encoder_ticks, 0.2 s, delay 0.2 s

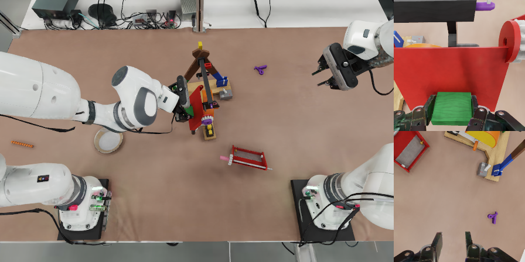R joints 55 -57 -25 -151 -26 112 -69, 336 -379 394, 27 13 -95, 86 42 30, 32. L joints 6 7 -65 -142 -56 173 80, 320 61 178, 10 -53 -84, -98 -18 -1, 50. Camera -53 19 934, 35 1 -94, 0 -100 -1
2677,1395,1768,332,1755,3325,1259,32,2116,2125,1310,428,1407,4021,2957,50

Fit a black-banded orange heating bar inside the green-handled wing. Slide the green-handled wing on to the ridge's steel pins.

2670,1392,1773,327,1749,3327,1265,33,2074,2165,1368,435,1481,4066,2916,11
